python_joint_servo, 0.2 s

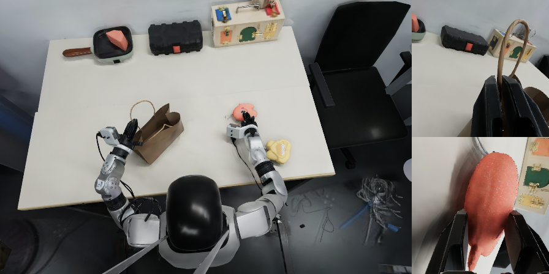R joints -36 -40 27 20 -40 15 15, 427 -214 23, 89 2 -45, 45 1 89, 27. L joints -23 27 35 -26 -64 59 -3, 353 195 199, 92 -38 -1, -34 -84 43, 3. Camera -38 -23 976, 38 -2 -93, -8 -100 -1
right.servo_j([-0.636, -0.702, 0.466, 0.344, -0.696, 0.262, 0.259])
right.gripper.move(0.027)
left.servo_j([-0.405, 0.468, 0.619, -0.454, -1.124, 1.037, -0.046])
left.gripper.move(0.003)

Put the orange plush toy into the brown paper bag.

right.servo_j([-0.633, -0.738, 0.444, 0.245, -0.693, 0.304, 0.333])
right.gripper.move(0.024)
left.gripper.move(0.000)
